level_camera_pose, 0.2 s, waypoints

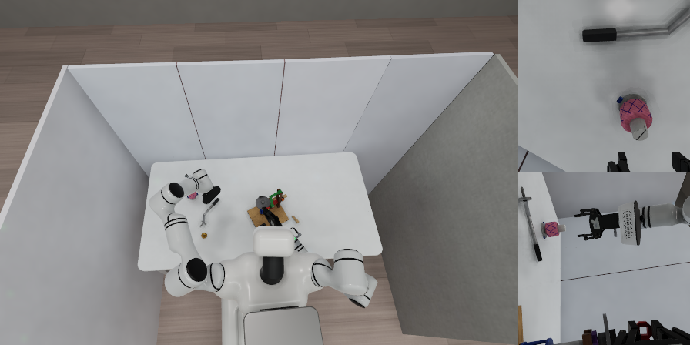R 44 1163 431, -62 -4 78, 10 -99 3, 19. L -339 1233 588, -38 86 33, -65 0 -76, 56. Camera 1356, 1 88 48, 100 -1 0
R511791358438496578510401503019 L415808397462586533435500424056

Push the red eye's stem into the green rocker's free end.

R513791359438496578510401503000 L415808397462586532435500424056
